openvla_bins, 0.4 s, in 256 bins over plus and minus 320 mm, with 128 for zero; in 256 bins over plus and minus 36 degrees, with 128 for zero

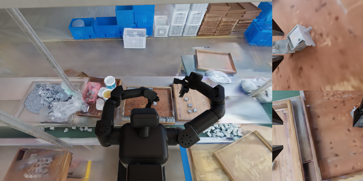R 429 40 1235, -14 64 75, 26 -71 65, 39. L 204 86 1320, 32 15 94, -83 -43 35, 38. Camera 1274, -2 -56 -83

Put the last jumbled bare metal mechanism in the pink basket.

128 128 128 128 128 128 91 129 128 130 128 128 126 23
